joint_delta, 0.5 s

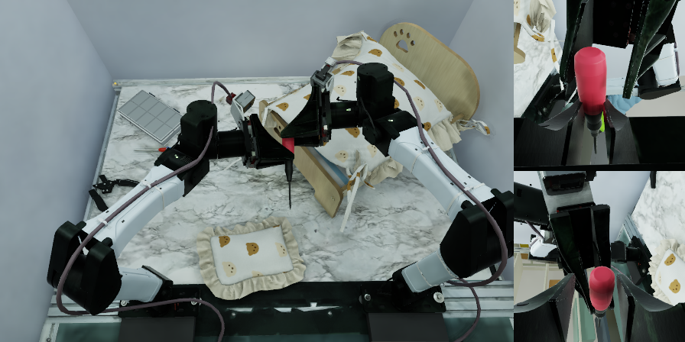R joints 22 87 75 -9 -64 55, 282 -18 338, 5 99 -16, 26 -16 -95, 47. L joints -31 77 59 7 49 -65, 241 -11 321, 17 -98 -13, -24 -17 96, 20. Camera -164 46 957, 50 1 -87, -1 -100 -2

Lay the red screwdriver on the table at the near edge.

R500500481521520515456 L501500500501500501480
